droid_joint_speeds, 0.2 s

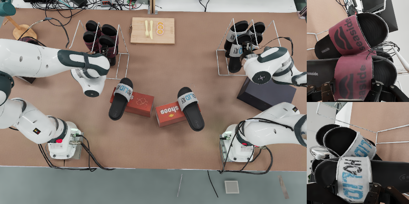R joints 33 -25 -39 -161 -143 156 -148, 478 -533 222, 82 -14 -56, -57 -16 -81, 59. L joints -37 -4 -5 -156 127 129 127, 470 278 205, 94 -1 -33, 32 -25 92, 67. Camera -167 -11 1108, 33 0 -95, 1 -100 1

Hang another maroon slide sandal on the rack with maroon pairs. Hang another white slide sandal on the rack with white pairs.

[0.00, 0.01, 0.00, 0.01, -0.01, 0.01, 0.01, 0.78, 0.00, 0.01, 0.00, 0.01, 0.00, 0.00, -0.01, 0.69]
